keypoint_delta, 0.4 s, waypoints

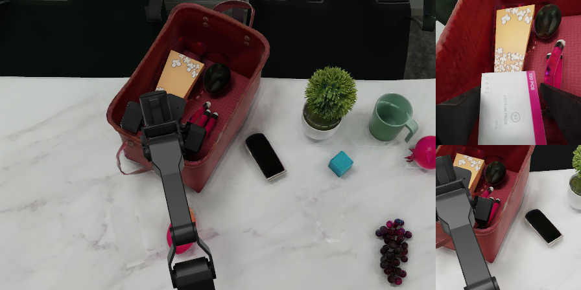R -126 1381 639, -6 77 63, 93 28 -25, 75. Camera 1504, 0 92 39, 100 0 0

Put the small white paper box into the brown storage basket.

R493479494501498501495494510
